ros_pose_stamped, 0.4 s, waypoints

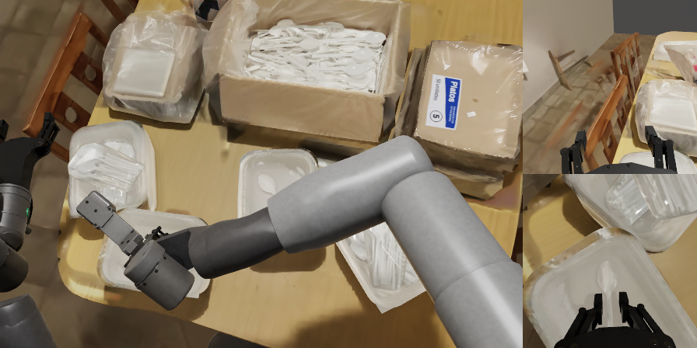R 373 181 77, 42 28 -86, 56 -83 0, 20. L 593 285 237, 95 -16 -26, -16 -99 0, 72. Camera 141 -48 916, 33 -2 -94, -30 -95 -9
right_pose: {position: {x: 0.3733, y: 0.1810, z: 0.0774}, orientation: {x: -0.923, y: -0.284, z: -0.250, w: 0.075}}
right_gripper: {position: 0.0203}
left_pose: {position: {x: 0.5934, y: 0.2853, z: 0.2369}, orientation: {x: 0.790, y: -0.064, z: 0.608, w: 0.049}}
left_gripper: {position: 0.0724}

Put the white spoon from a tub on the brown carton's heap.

right_pose: {position: {x: 0.3730, y: 0.1825, z: 0.0527}, orientation: {x: -0.922, y: -0.284, z: -0.251, w: 0.076}}
right_gripper: {position: 0.0212}
left_pose: {position: {x: 0.5934, y: 0.2851, z: 0.2370}, orientation: {x: 0.790, y: -0.064, z: 0.608, w: 0.049}}
